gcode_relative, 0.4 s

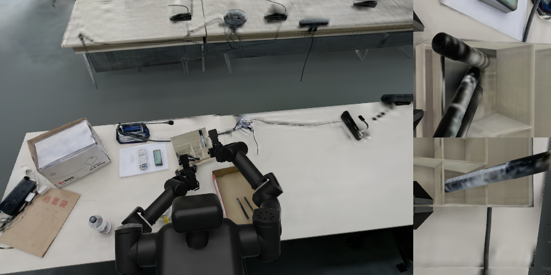R 598 -109 71, 56 15 -82, 24 -97 -1, 3. L 516 62 18, 68 16 -72, 24 -97 1, 88. Camera -149 -23 1366, 54 -4 -84, -9 -100 -1

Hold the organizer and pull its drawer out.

T1 G91 G1 X0.0 Y0.0 Z0.0 A0.0 B0.0 C0.0 S0.0
T2 G91 G1 X-27.6 Y-6.5 Z-0.2 A0.0 B0.0 C0.0 S87.4
